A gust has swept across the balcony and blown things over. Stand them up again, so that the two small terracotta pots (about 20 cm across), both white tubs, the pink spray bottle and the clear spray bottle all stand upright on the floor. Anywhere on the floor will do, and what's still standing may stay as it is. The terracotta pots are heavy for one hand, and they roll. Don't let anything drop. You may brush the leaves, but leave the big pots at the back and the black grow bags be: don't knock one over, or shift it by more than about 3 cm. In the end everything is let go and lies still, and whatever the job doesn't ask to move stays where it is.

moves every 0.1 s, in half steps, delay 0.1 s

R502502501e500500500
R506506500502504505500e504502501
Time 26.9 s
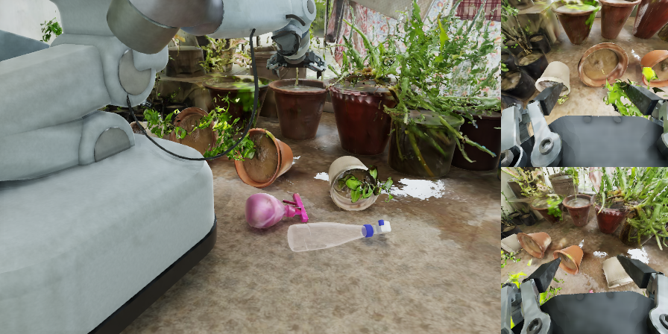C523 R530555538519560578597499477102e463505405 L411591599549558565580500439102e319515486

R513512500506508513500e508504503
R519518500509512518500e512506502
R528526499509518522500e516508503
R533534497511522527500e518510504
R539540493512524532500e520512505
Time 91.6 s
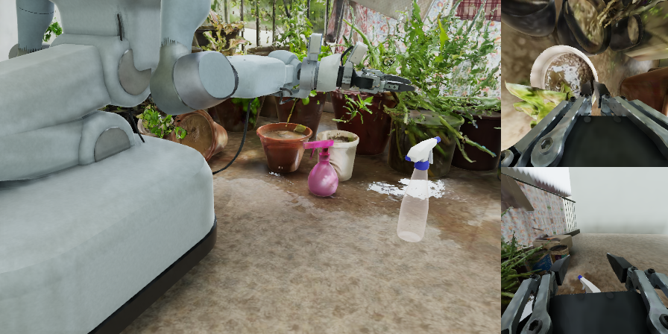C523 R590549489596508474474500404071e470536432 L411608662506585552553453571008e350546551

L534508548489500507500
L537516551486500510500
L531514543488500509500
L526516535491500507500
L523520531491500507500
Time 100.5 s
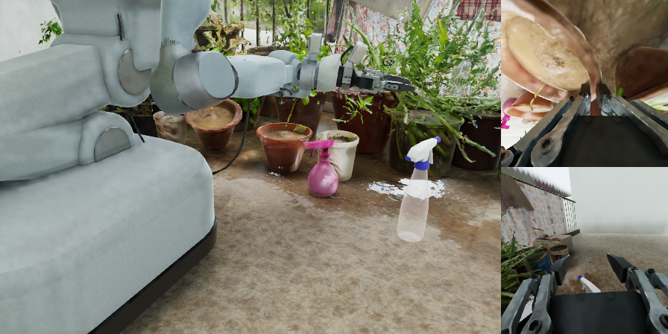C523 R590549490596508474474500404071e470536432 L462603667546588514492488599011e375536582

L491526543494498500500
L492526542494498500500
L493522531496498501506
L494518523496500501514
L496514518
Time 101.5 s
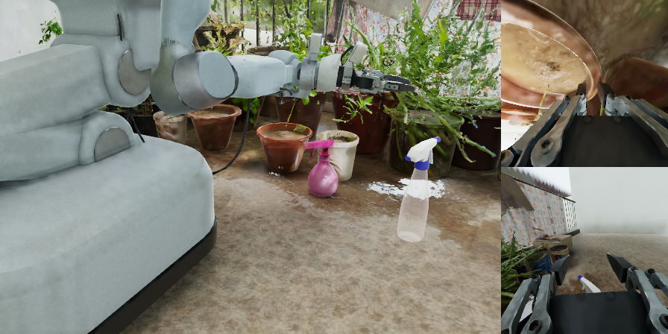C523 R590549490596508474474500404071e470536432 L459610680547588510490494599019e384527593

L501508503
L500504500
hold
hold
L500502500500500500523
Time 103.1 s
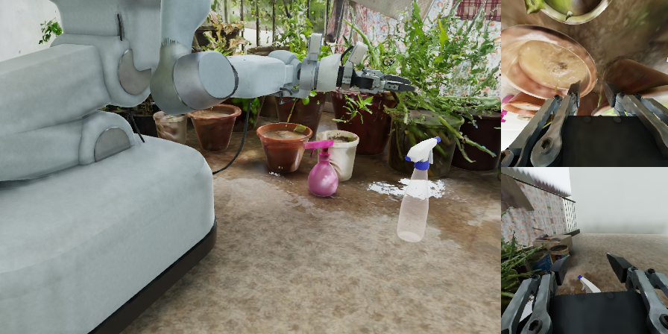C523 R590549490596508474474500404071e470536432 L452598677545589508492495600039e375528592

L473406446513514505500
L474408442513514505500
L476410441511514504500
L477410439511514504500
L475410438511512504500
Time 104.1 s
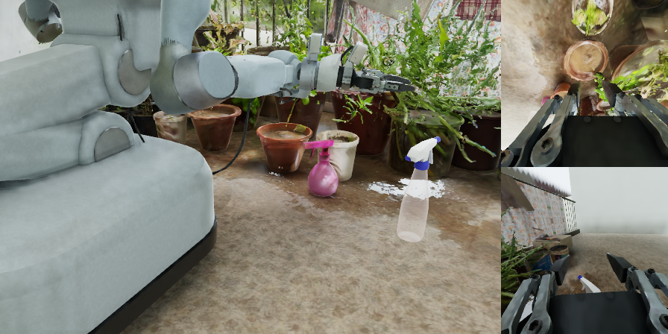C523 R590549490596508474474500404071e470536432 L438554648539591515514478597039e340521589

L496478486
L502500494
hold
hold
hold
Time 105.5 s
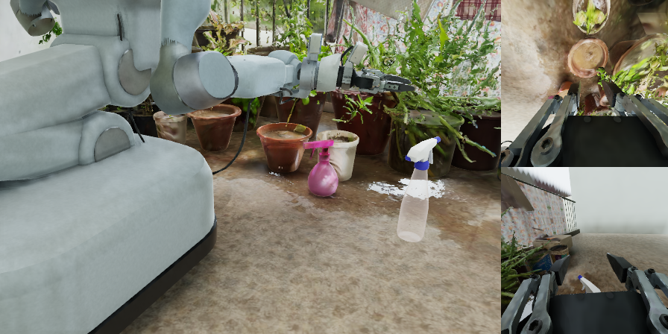C523 R590549490596508474474500404071e470536432 L437549645540590516518476595039e335517590

done
